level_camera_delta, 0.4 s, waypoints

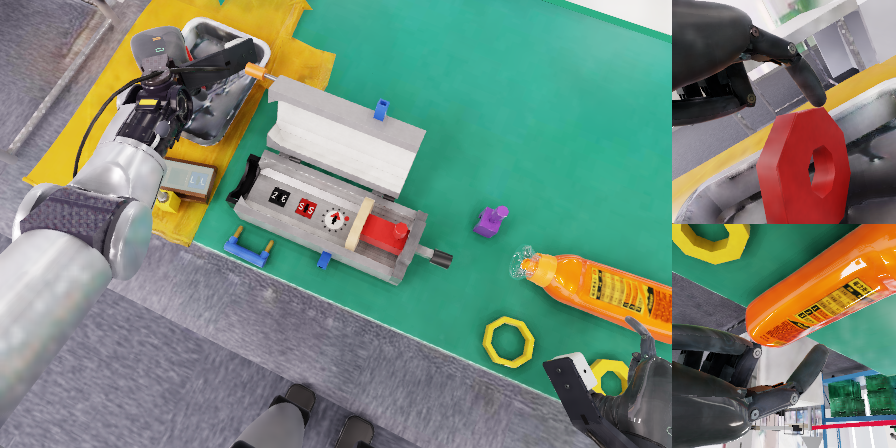R 391 649 0, 0 79 62, 68 -45 58, 98, tips 44 67 148, 60 164 151, 32 95 72, 10 104 72, -13 111 70. L -273 694 506, -12 96 26, 39 29 -87, 90, tips 51 -80 145, 49 -165 153, 18 -97 70, -3 -104 71, -18 -108 68. Camera 759, 0 96 28, 100 0 0

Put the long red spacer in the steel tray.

L519425473499512501497t500500500i500500500
